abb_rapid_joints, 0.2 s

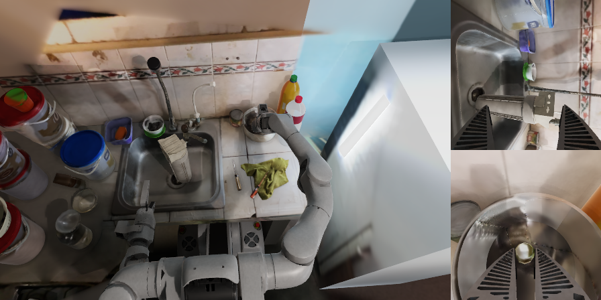R joints -14 -36 -72 -61 101 -47 -33, 772 -248 42, 57 0 -82, 0 -100 0, 31. L joints 153 -17 -14 -164 -97 20 24, 367 267 166, 94 1 -35, 35 -3 94, 118. Camera -94 -47 1230, 52 -1 -85, -6 -100 -2
T_ROB_R: MoveAbsJ [-14.0,-36.4,-72.1,-60.6,100.7,-47.4,-33.5], vmax, fine, tool0;
T_ROB_R: g_MoveTo 31.4;
T_ROB_L: MoveAbsJ [153.1,-16.6,-13.9,-164.0,-96.9,19.6,24.5], vmax, fine, tool0;
T_ROB_L: g_MoveTo 118.4;

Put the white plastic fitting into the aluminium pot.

T_ROB_R: MoveAbsJ [-14.0,-35.8,-72.4,-59.4,100.4,-47.6,-32.9], vmax, fine, tool0;
T_ROB_R: g_MoveTo 56.5;
